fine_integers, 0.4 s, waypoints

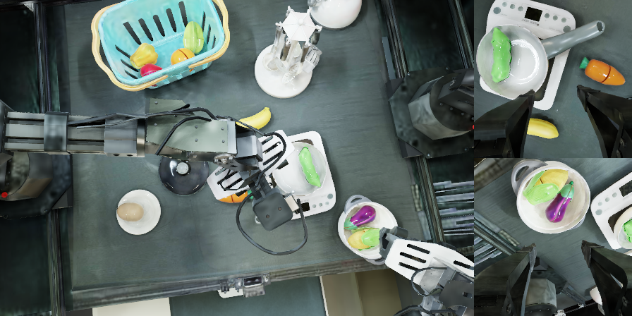R -241 -267 153, 24 1 -97, 47 87 12, 50. L -88 -47 122, -18 -28 -94, -40 90 -19, 46. Camera -132 11 712, 14 -2 -99, -14 -99 0
-24080,-26730,15261,7336,28135,985,5011,-8799,-4698,12220,5638,-28260,3588,4629

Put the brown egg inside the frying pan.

-24095,-26712,15238,7345,28118,993,5014,-10125,8512,11437,10988,-27588,1514,5286
